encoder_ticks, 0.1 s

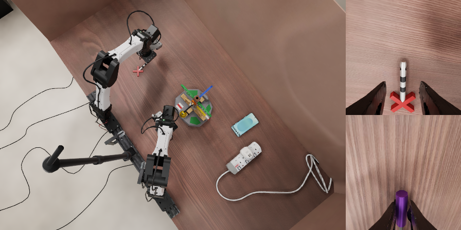R joints 47 109 66 -46 -1 -47, 225 -12 14, -1 1 -100, 100 2 -1, 11. L joints 17 117 88 -61 0 8, 367 370 58, -1 0 -100, 17 -98 0, 38. Camera 181 -132 1406, 8 12 -99, 81 -58 0
2578,3289,2800,1520,2037,1517,11,2237,3379,3051,1351,2047,2141,38

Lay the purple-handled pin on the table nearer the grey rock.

2579,3290,2800,1520,2036,1517,40,2237,3379,3051,1351,2047,2141,38
